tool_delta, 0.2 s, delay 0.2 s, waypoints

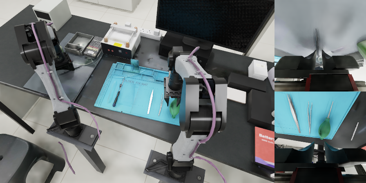R 153 693 419, 2 100 6, 100 -2 -6, 37. L -371 761 686, 0 100 1, -50 -1 86, 20. Camera 783, 0 82 57, 100 0 0

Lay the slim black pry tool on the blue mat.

R468632511495500472496 L497493508505500501480
